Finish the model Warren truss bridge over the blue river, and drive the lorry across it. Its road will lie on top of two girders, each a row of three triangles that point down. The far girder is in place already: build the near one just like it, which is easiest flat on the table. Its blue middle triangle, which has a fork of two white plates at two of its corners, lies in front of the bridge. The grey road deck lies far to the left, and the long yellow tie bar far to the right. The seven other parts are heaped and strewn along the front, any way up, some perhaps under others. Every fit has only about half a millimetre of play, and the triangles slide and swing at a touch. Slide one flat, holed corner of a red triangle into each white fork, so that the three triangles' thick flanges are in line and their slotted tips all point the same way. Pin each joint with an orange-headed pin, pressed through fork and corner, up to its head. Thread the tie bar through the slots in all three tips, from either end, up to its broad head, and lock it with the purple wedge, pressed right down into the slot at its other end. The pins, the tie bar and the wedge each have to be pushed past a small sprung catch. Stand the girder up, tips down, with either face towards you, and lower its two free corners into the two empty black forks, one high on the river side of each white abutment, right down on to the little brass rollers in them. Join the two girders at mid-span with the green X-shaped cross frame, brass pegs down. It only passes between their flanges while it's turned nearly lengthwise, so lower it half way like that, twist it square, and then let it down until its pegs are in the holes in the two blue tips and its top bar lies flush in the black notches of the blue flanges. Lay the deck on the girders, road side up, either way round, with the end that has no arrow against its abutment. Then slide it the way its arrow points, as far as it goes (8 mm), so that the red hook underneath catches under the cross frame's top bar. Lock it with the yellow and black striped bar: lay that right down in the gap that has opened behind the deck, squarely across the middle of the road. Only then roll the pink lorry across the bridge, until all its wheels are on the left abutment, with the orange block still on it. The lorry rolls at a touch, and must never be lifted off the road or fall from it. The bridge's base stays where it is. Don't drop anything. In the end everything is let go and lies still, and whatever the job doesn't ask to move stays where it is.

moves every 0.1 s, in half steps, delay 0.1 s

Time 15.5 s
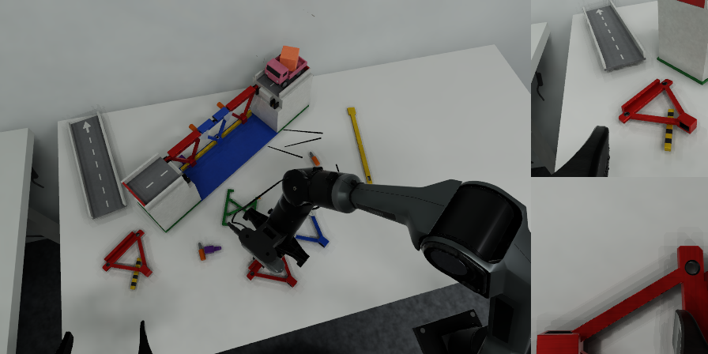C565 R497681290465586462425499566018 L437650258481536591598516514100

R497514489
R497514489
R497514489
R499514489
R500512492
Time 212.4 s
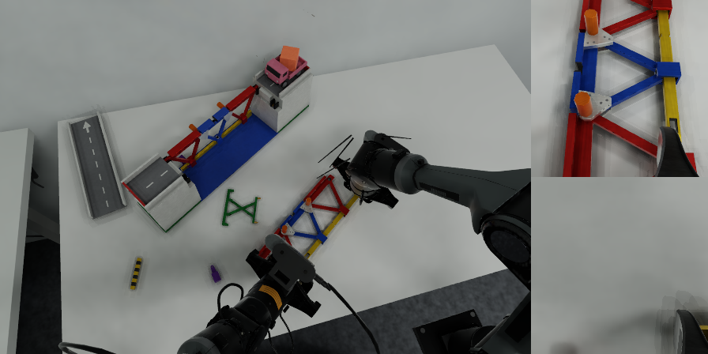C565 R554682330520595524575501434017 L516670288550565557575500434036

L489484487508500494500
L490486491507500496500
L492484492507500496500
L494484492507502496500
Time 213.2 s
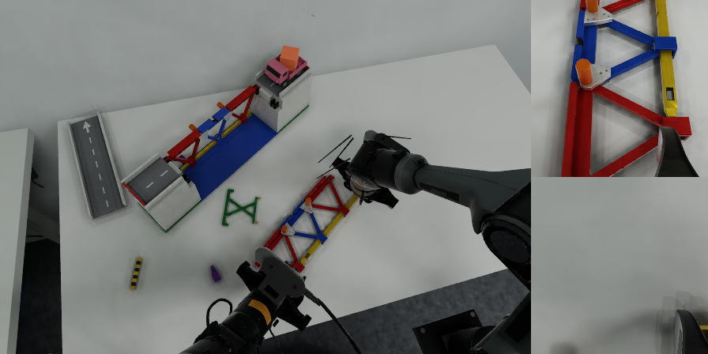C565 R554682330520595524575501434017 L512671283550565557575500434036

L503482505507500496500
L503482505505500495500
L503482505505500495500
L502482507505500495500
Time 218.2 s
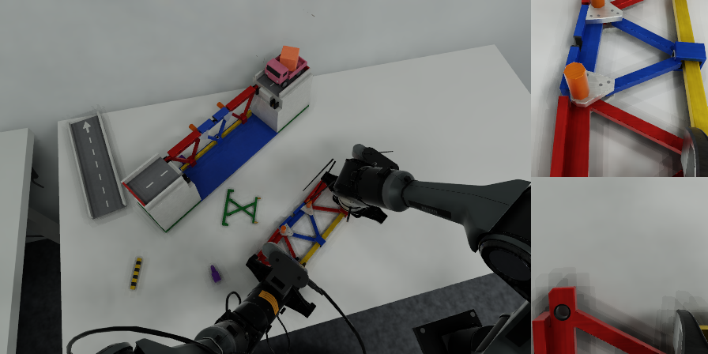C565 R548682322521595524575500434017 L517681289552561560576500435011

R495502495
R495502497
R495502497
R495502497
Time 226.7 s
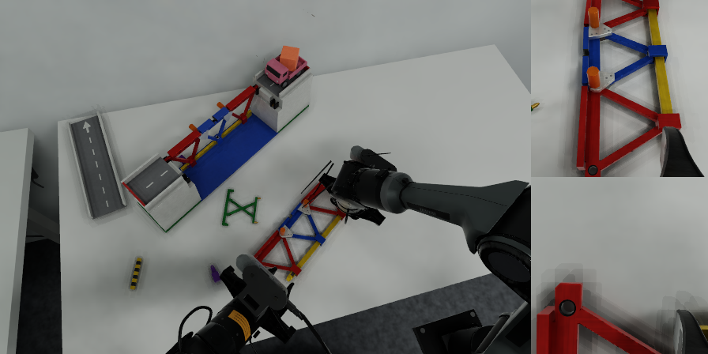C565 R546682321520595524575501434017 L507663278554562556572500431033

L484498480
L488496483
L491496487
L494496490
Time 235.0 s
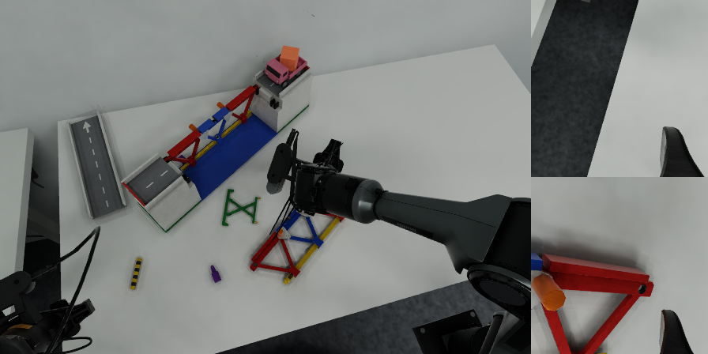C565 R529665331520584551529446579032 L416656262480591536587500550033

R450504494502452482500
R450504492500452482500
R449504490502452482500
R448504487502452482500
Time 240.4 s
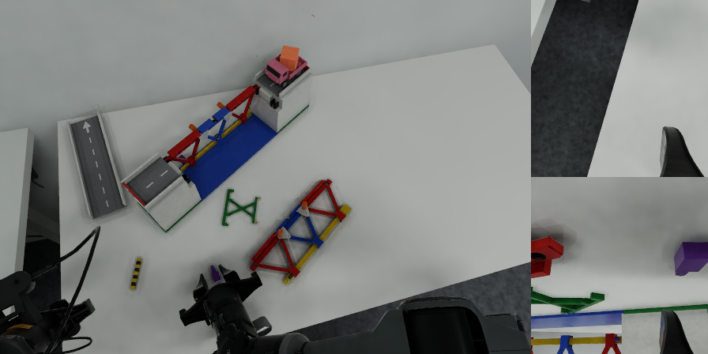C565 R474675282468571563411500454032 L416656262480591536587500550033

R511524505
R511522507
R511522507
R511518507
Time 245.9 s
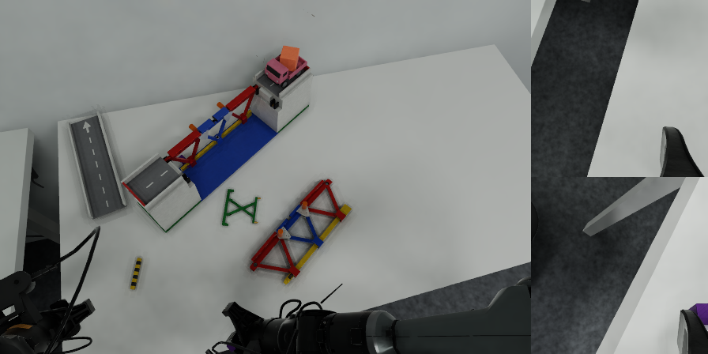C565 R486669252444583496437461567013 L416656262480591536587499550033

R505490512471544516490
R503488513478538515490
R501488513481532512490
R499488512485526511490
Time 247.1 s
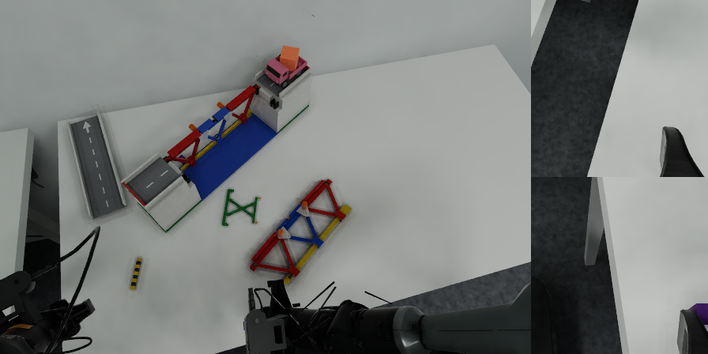C565 R493670260435575508493483598013 L416656262480591536587499550033

R523482549488548514490
R529482550490548514490
R533484551489550512490
R539486551489550512490
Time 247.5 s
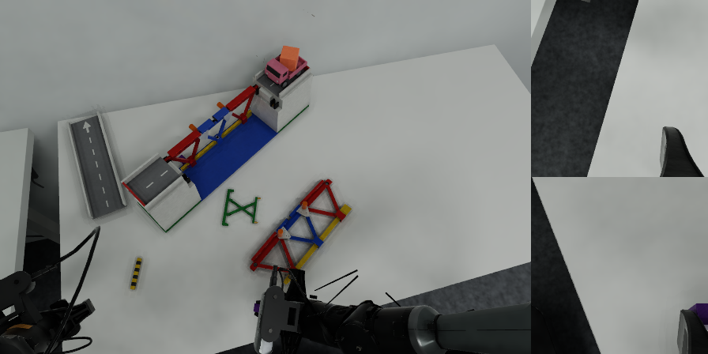C565 R497668267434573520519490598013 L416656262480591536587499550033

R543488552491552510490
R547490551493550511490
R548492547494548509490
R537494536494536507490
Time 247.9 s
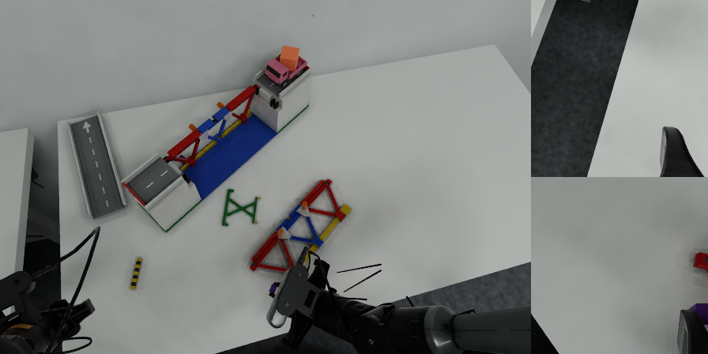C565 R505668275439571534545496589013 L416656262480591536587499550033

R530498530497530505490
R524502527497524505490
R523504524497522503490
R519502521497520503490
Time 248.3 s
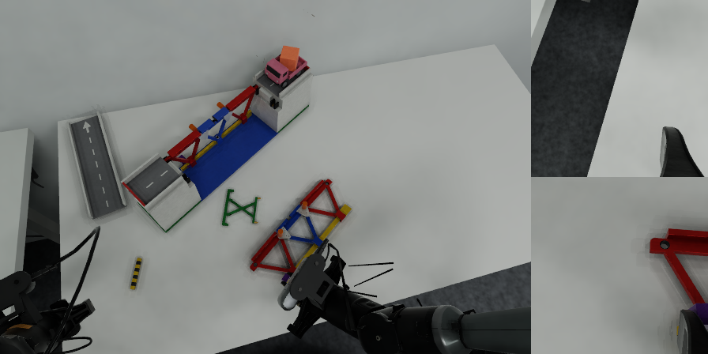C565 R510668279444571542559499581013 L416656262480591536587499550033

R511498515499514504490
R505504512501508502490
R504508509501506502490
R502514509
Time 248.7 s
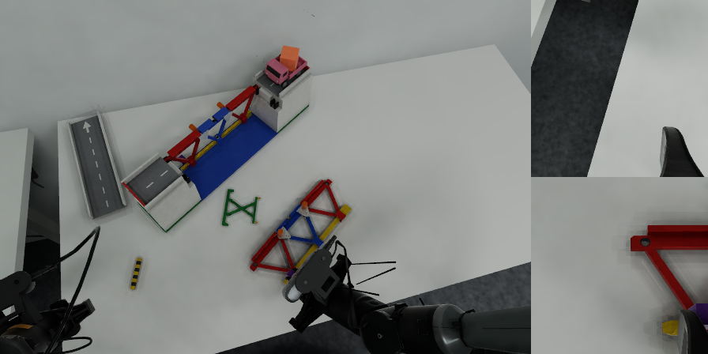C565 R512669281446571544564501577013 L416656262480591536587499550033

R501516506
R501514506
R501508506
R499502506
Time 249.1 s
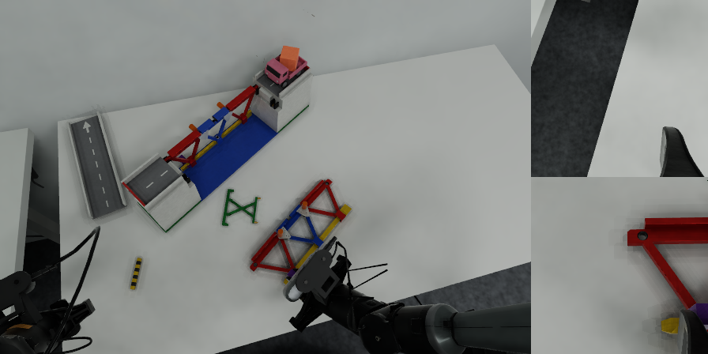C565 R512672281446571545565501576013 L416656262480591536587499550033

R499500506
R499498504
R499498504
R499498504
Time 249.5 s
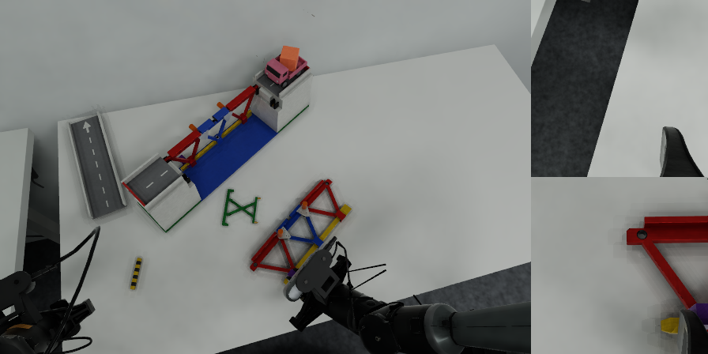C565 R512672281446571545565501576013 L416656262480591536587499550033

R499500504
hold
hold
hold
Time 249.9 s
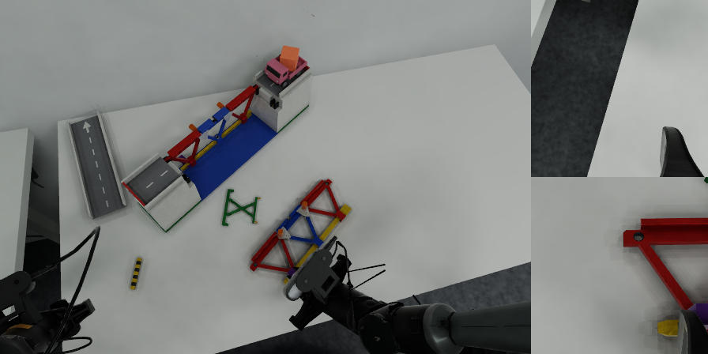C565 R513672282446571546565500576013 L416656262480591536587499550033

hold
R500502500
R500508500
R500510500
R502512499
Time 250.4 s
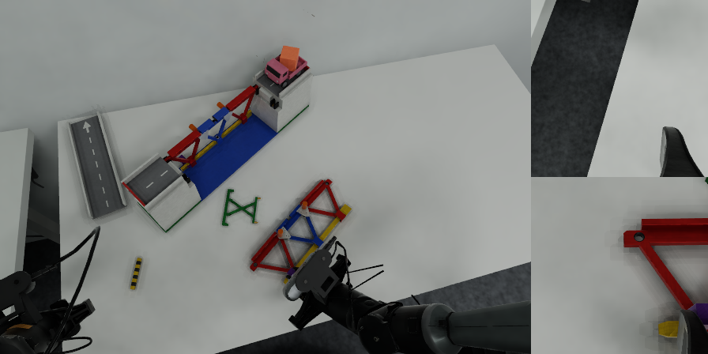C565 R512673282446571546565500576013 L416656262480591536587499550033

R504514499
R504514499
R502510499
R502506500
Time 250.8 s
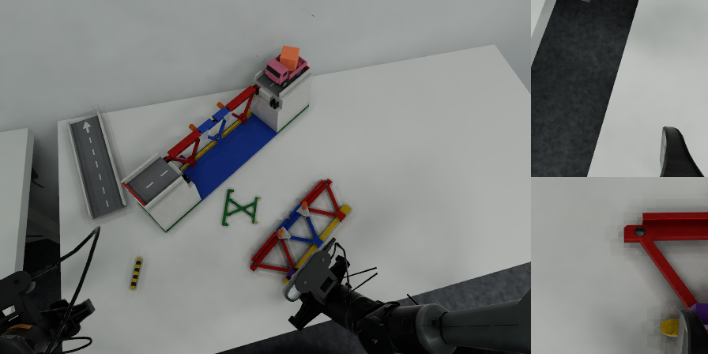C565 R512674282446571546565500576013 L416656262480591536587499550033

R502504499
hold
hold
R504502501
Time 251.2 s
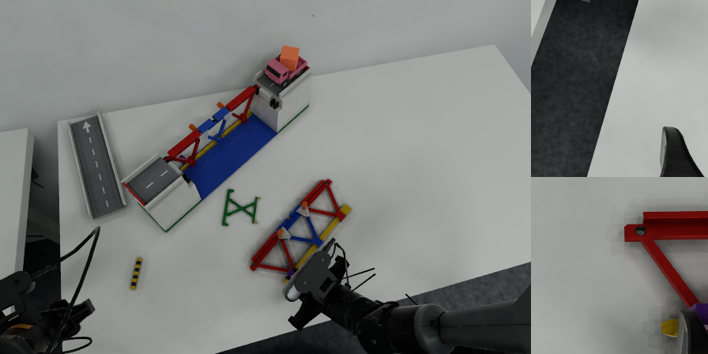C565 R512675282446571546565500576013 L416656262480591536587499550033

hold
hold
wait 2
R500504500
R500506500
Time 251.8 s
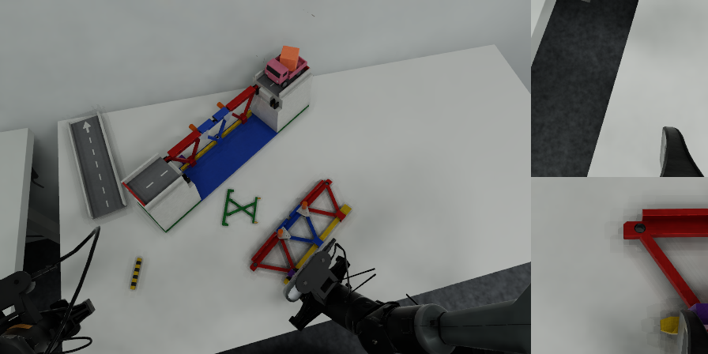C565 R513675282446571546565500576013 L416656262480591536587499550033

R500512500
R500514500
R502516499498502500490
R505518495497500497490
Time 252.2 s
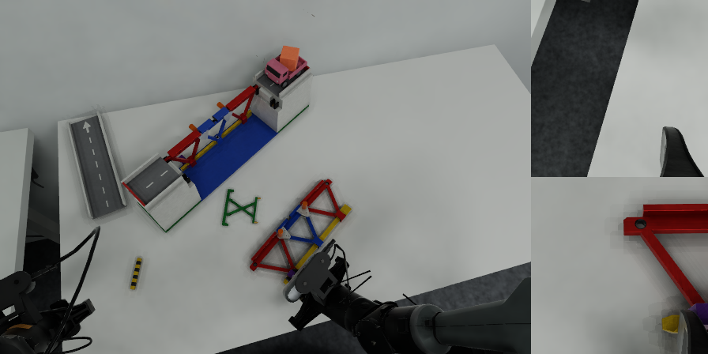C565 R513677282446571546565500576013 L416656262480591536587499550033

R503512495
R503508495
R503506497
R503506497
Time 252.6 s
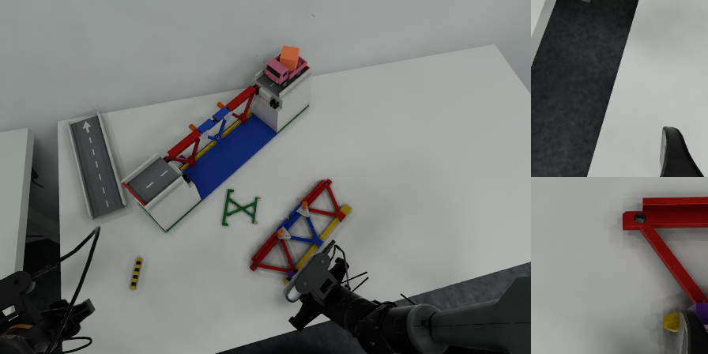C565 R513678282446571546565501576013 L416656262480591536587499550033

R503506497
R503506497
R503506497
R503506497
R503504497
R503504497
R503504497
R503504497
R503504497
R500500500
R498496501500500500490
R498498501500500500521
R498498501500500502521
R498496501500502502515
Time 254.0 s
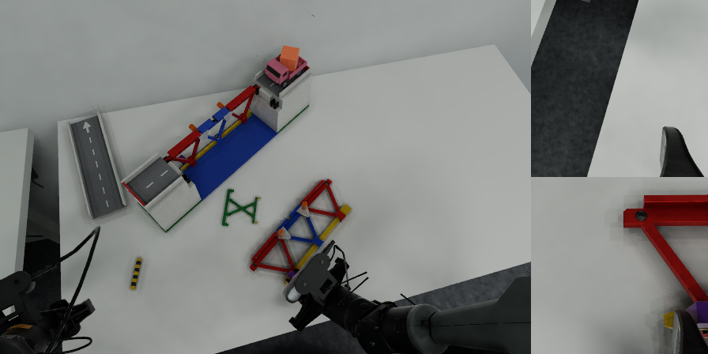C565 R513678281447572545565500576025 L416656262480591536587499550033

R495490505
R495490505
R495490505
R495490505
R495490505
R495492505
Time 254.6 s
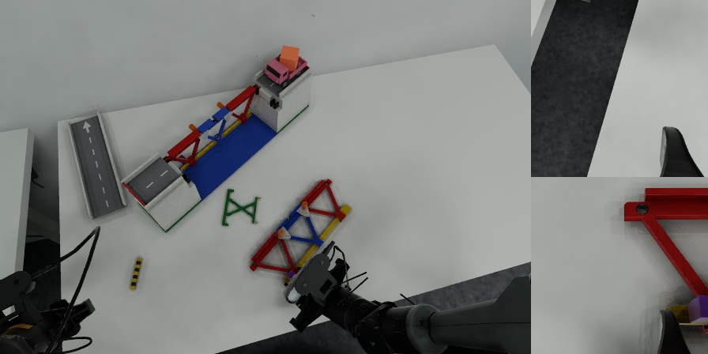C565 R513679281447572545565500576033 L416656262480591536587499550033

R495468503
R494444501501498502500
R496432499
R497432495
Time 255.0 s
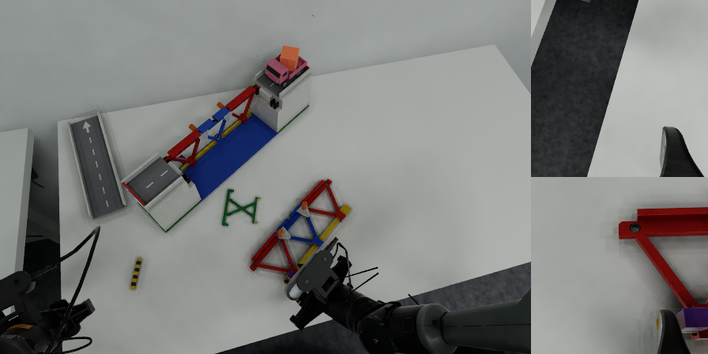C565 R513673282447571546566501575033 L416656262480591536587499550033

R487434495502490499500
R475436494502484499500
R449450490504470501500
R430464485506458501500
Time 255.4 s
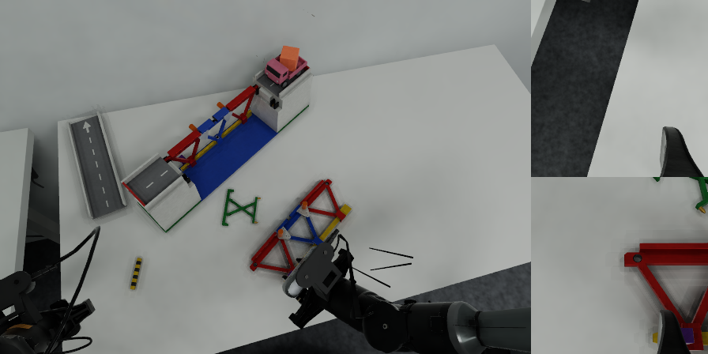C565 R511663282445571545563500578033 L416656262480591536587499550033

R423474485506452501500
R424482483508448500500
R432488485509446496500
R440492485510446494500
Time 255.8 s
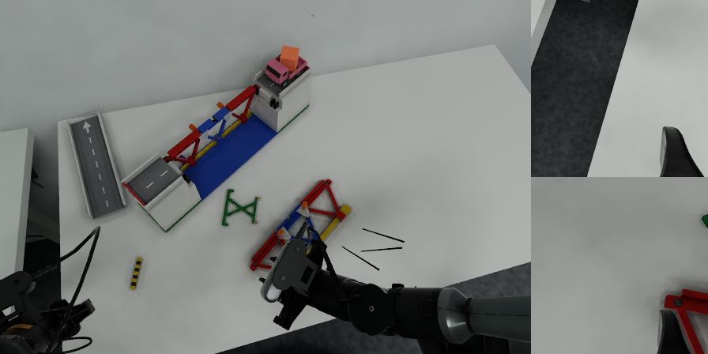C565 R499658281435568533544499590033 L416656262480591536587499550033

R453494489510454494507
R466496489509464496507
R477498492507474496500
R483500494505480497500
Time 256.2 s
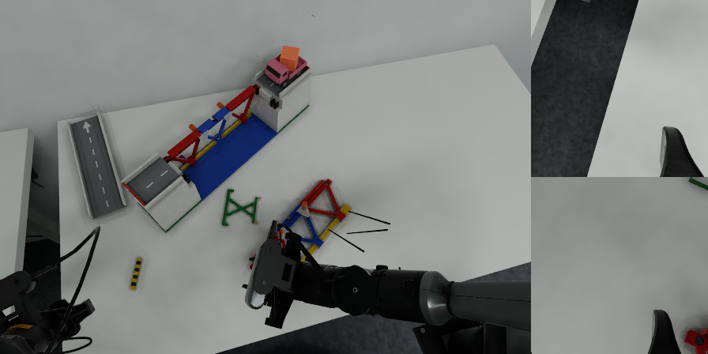C565 R492657279430569521523494597040 L416656262480591536587499550033

R483502496506476493500
R480502497508470492500
R480504499509462488500
R481506502510458486500
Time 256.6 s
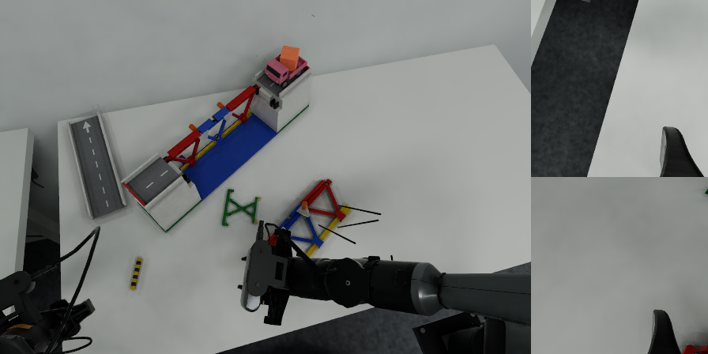C565 R489657279430569514510490599040 L416656262480591536587499550033

R488512505513456482500
R496514509513454481500
R504518517516456477500
R509520521516456475500
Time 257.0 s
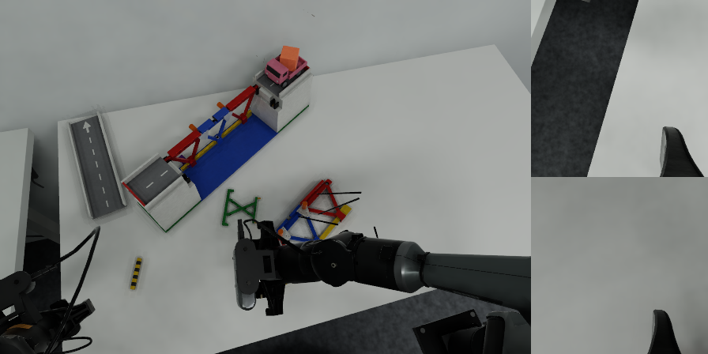C565 R487658281434575502486485598040 L416656262480591536587499550033

R520524528515458473500
R527526531515458471500
R536526538516460469500
R541528543514462466500
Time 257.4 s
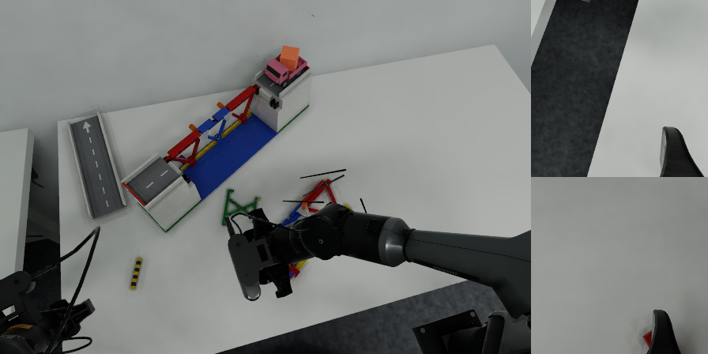C565 R490661285445583495463481591040 L416656262480591536587499550033

R550528549515464465500
R557526553513466464500
R564522557513468462500
R570520560514470460500
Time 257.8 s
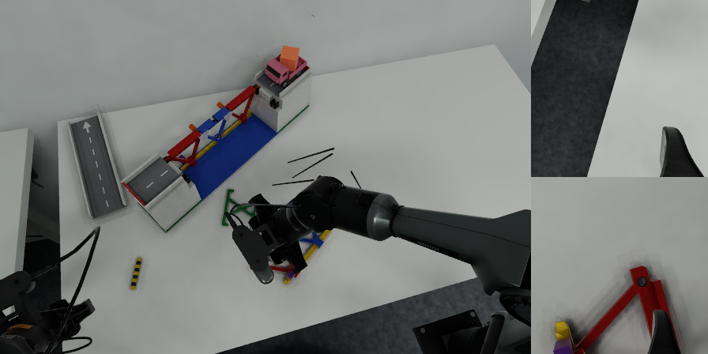C565 R497665294461592494444482581040 L416656262480591536587499550033

R553516544509478471500
R553512544507482471500
R553510544507484471500
R555508544507484471500
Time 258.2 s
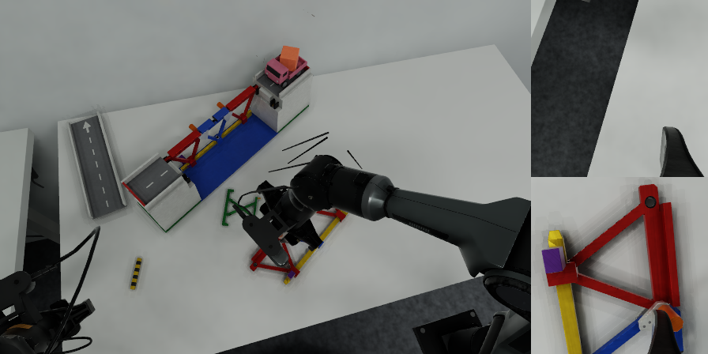C565 R505667302477597495432487573040 L416656262480591536587499550033

R540506530503488478500
R535506525502490482500
R532504522502492484500
R534504523502492482500
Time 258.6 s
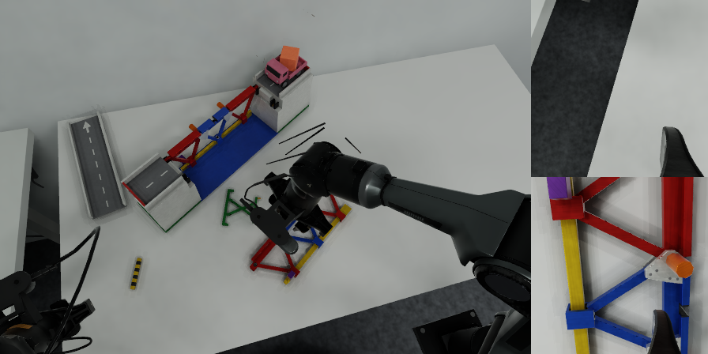C565 R511667307487599497428493569040 L416656262480591536587499550033

R530504522502494484500
R527504517501494486500
R523504516501494488500
R523502514503494488500
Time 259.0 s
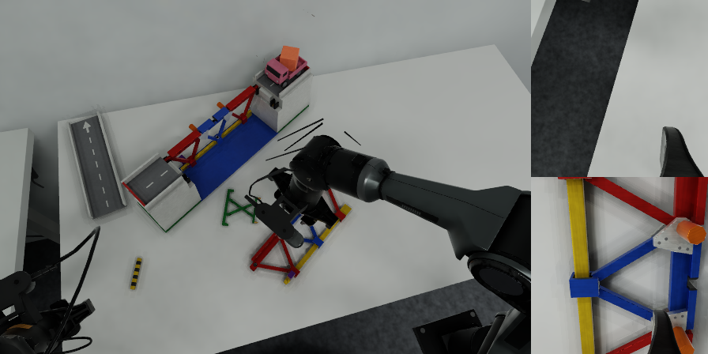C565 R515668310494600498426496567040 L416656262480591536587499550033

R521502514503494488500
R523502514501496488500
R518502511500496490500
R515502508499496494500
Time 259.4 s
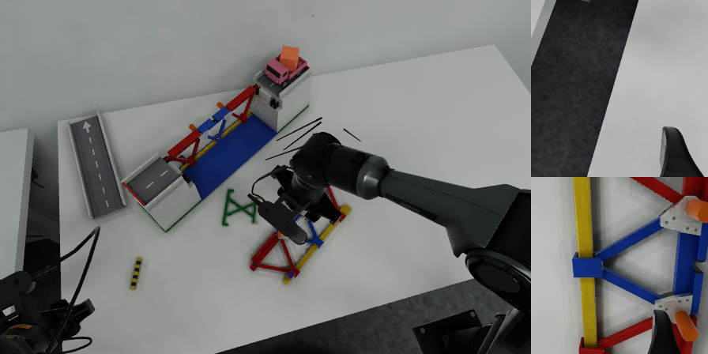C565 R517668312497600499424499565040 L416656262480591536587499550033

R509502504
R507502504
R508502502
R508504502
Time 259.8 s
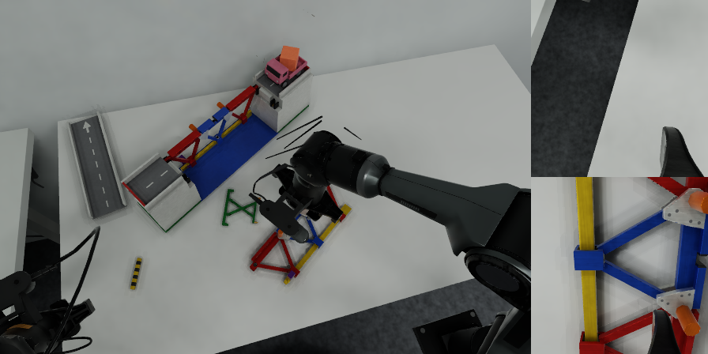C565 R517668313498600499424499565040 L416656262480591536587499550033

R506502501
R504502501
hold
hold
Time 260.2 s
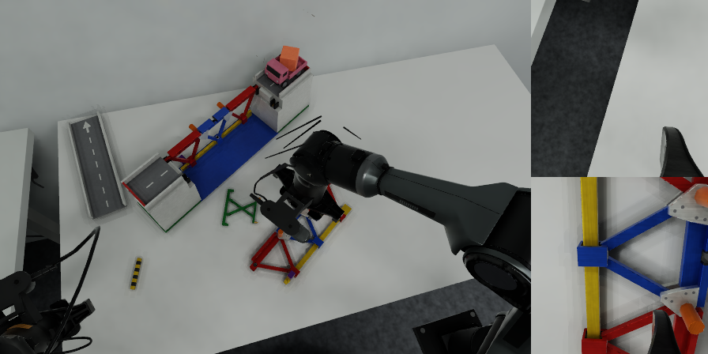C565 R518668313500600499423500564040 L416656262480591536587499550033

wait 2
R484522496500502500500
R473538493
R470538495
R470536495503504503500
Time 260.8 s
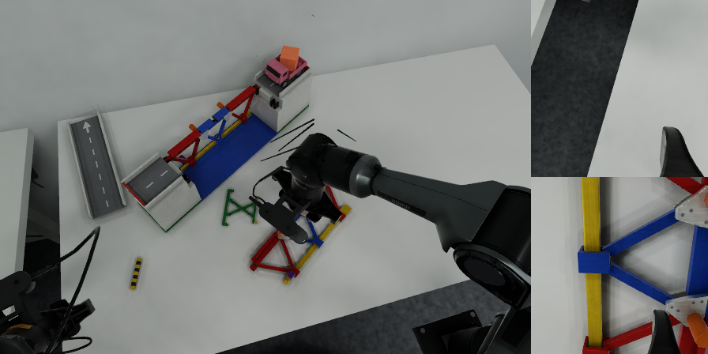C565 R518672312502600497424503564040 L416656262480591536587499550033

R472534497503504505500
R476530498503504505500
R482528498
R486524499
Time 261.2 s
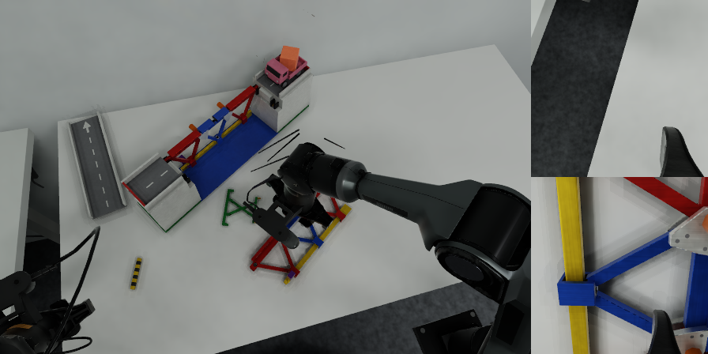C565 R515678312502600498425503566040 L416656262480591536587499550033

R488522497
R491522496
R493524494
R495524495
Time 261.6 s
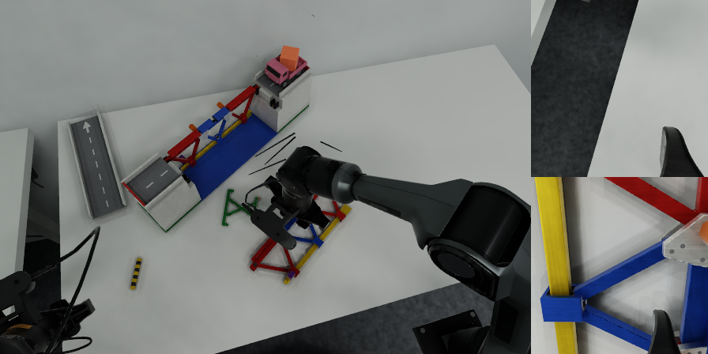C565 R514680312501600498425502566040 L416656262480591536587499550033

R495520495
R495514495
R495508495
R495506495
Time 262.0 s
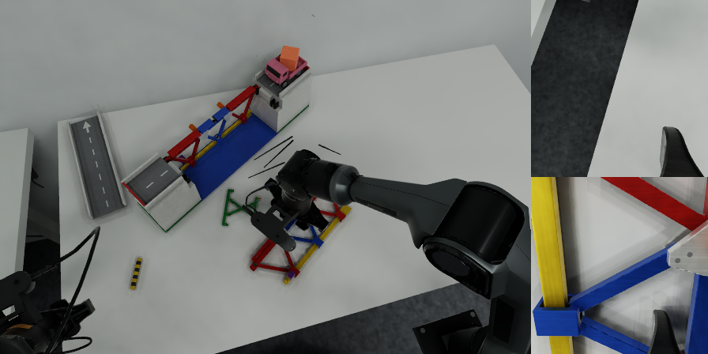C565 R514683312501600498425502566040 L416656262480591536587499550033

R495506495
R495504497
R497502497
hold
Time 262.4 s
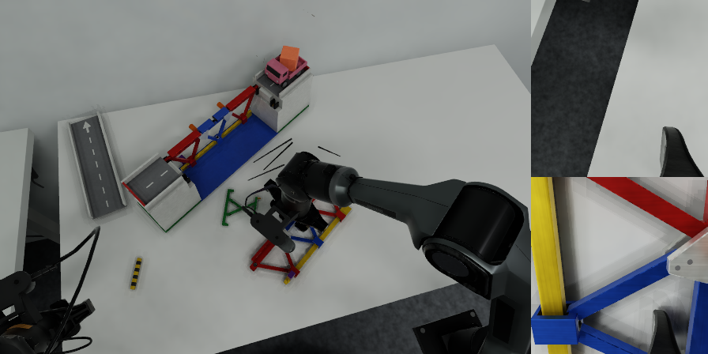C565 R514683312501600499425501566040 L416656262480591536587499550033

hold
hold
hold
R500500500500500500469
R500500500500500500469
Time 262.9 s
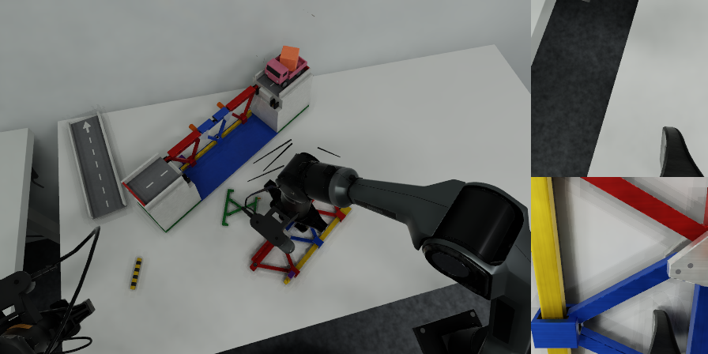C565 R514683312501600499425501566026 L416656262480591536587499550033

R500500500500500500483
R500500500500500500491
R500500500500500500491
R500500500500500500491
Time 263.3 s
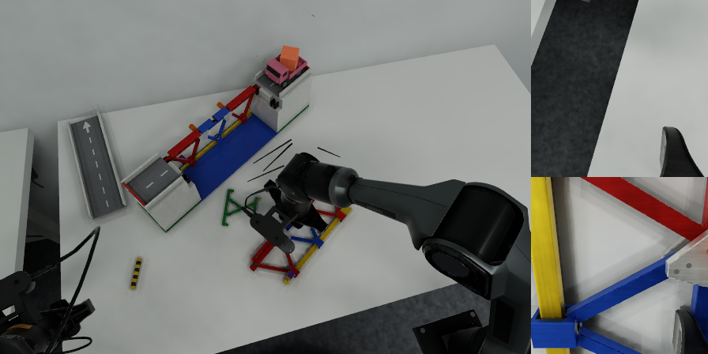C565 R514683312500600499425501566018 L416656262480591536587499550033

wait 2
R498470500
R499440498
R481424512507498512490
R465412526515498524490
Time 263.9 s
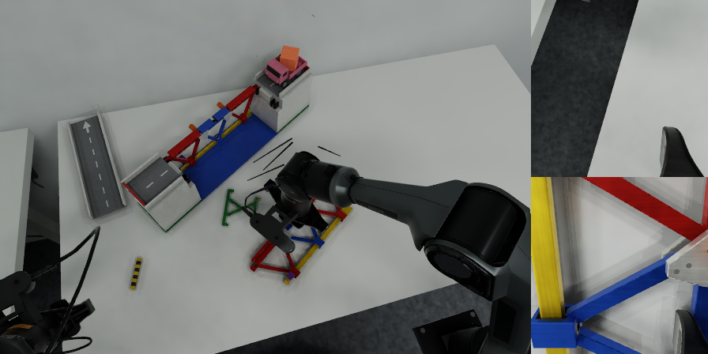C565 R514681312501600499425501566018 L416656262480591536587499550033

R447420538522498534490
R438430544525498541490
R433434547528498546490
R433436547528498546490
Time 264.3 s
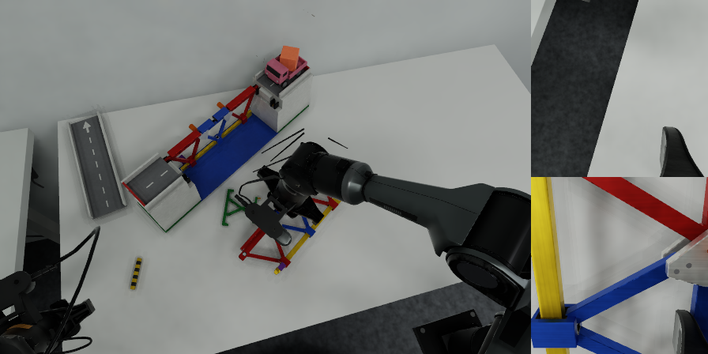C565 R506671317483598510425481564018 L416656262480591536587499550033

R439434547530498545490
R443430548530500545490
R449426549532502545490
R453422550532502545490
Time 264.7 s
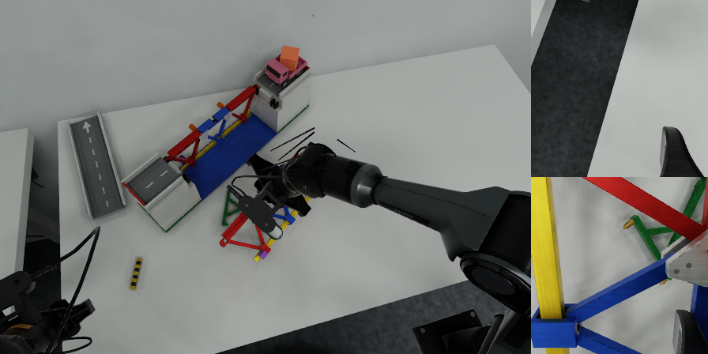C565 R498666321465591521430460559018 L416656262480591536587499550033

R458420552535504544490
R464418553537506544490
R471416552537508544490
R476414554538508544490
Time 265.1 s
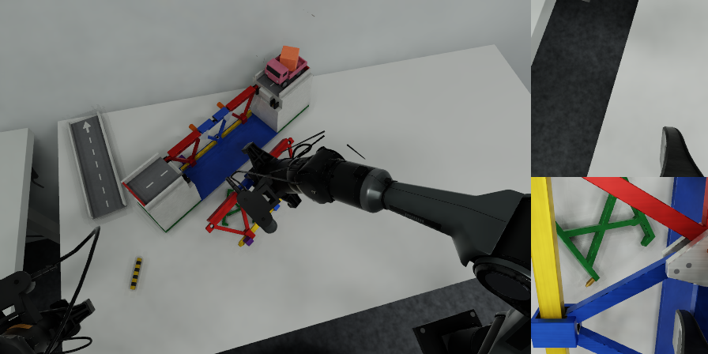C565 R492660327449579535440439551018 L416656262480591536587499550033

R485416552537510540490
R494420550538510538490
R504420550540514539490
R510420552542516537490
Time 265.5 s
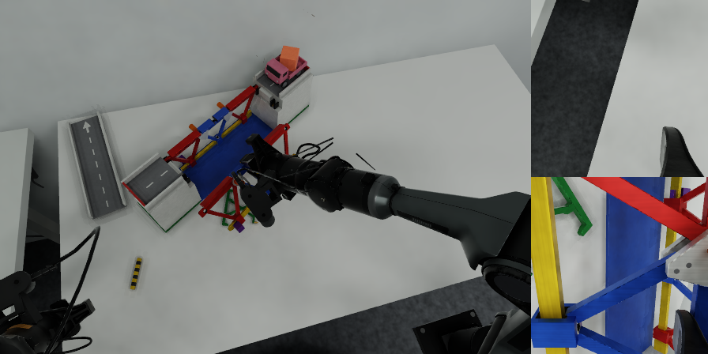C565 R490654332438563548453422542018 L416656262480591536587499550033

R503424554544514540490
R493428554543512542490
R478436554543508544490
R469444550541506543490
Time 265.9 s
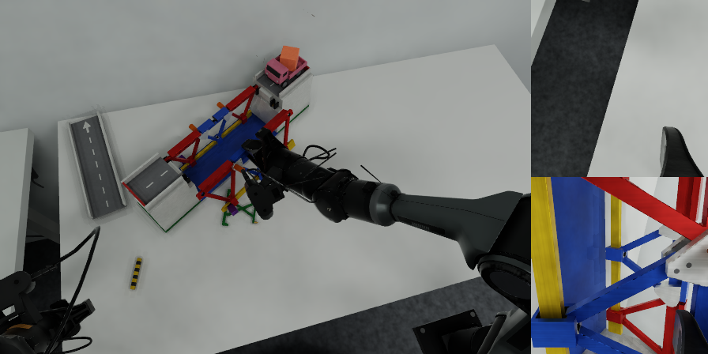C565 R490650338433541561470409528018 L416656262480591536587499550033

R464446547539504541490
R465442543536502540490
R471436536533502535490
R478438532527502531490
